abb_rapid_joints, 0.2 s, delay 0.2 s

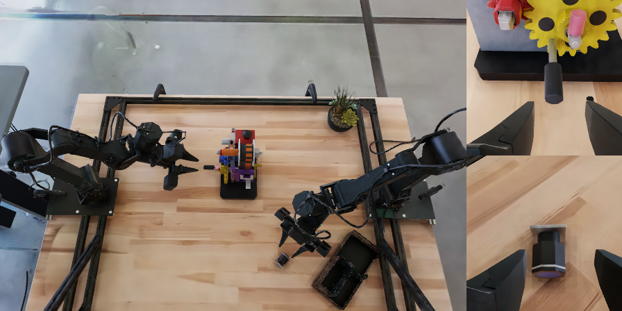R joints 15 89 30 14 -26 -21, -162 -141 57, -59 49 -64, 67 74 -6, 40. L joints 30 80 16 31 26 16, 94 144 72, -1 -87 -50, -100 1 0, 29. Camera -300 14 1030, 41 1 -91, 1 -100 0
T_ROB_R: MoveAbsJ [14.9,89.4,29.8,13.9,-26.3,-21.0], vmax, fine, tool0;
T_ROB_R: g_MoveTo 40.4;
T_ROB_L: MoveAbsJ [30.1,80.1,15.5,31.2,26.0,16.1], vmax, fine, tool0;
T_ROB_L: g_MoveTo 29.2;

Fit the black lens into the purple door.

T_ROB_R: MoveAbsJ [13.9,89.8,26.0,20.2,-27.9,-22.3], vmax, fine, tool0;
T_ROB_R: g_MoveTo 41.8;
T_ROB_L: g_MoveTo 29.8;
